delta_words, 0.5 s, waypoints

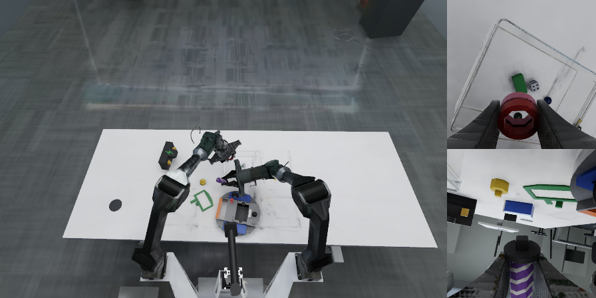R -13 951 429, -89 45 -4, 13 18 -98, 19. L 10 950 553, 32 93 19, 82 -38 43, 30. Camera 1059, -2 85 53, 100 2 0

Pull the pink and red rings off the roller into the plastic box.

R tipaway 0 close 19 L right 14 down 34 away 10 tipnear 2 ccw 1 tipleft 1 close 30
